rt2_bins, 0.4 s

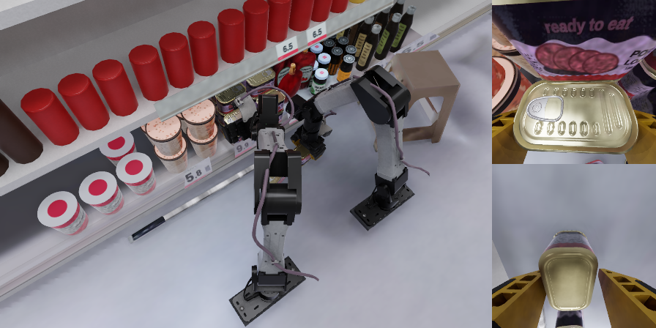R 315 -189 49, -4 0 -100, -99 -12 4, 63. L 453 11 216, 80 4 -60, 2 -100 -3, 93. Camera -108 379 1060, 43 -30 -86, -57 -82 0

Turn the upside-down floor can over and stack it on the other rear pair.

0 136 128 136 129 120 128 154 128 128 134 125 125 129 68
